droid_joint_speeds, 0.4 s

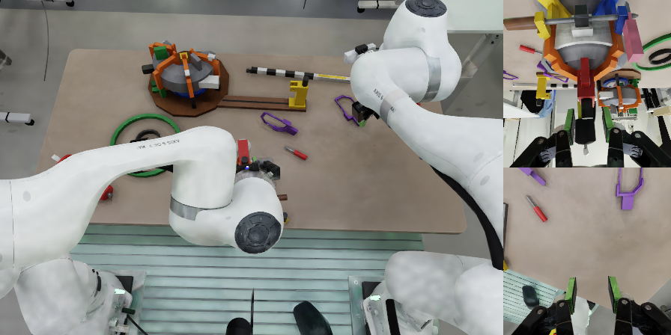R joints -5 -28 19 -137 10 110 -20, 394 -289 208, -1 0 -100, 51 -86 0, 40. L joints -59 -23 -16 -140 43 118 81, 252 13 225, 69 8 -72, -11 99 0, 40. Camera -150 0 1036, 44 0 -90, 2 -100 1

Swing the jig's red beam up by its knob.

[0.00, 0.00, 0.00, 0.00, 0.00, 0.00, 0.00, 0.51, 0.02, 0.02, 0.01, -0.02, 0.04, 0.05, -0.02, 0.51]
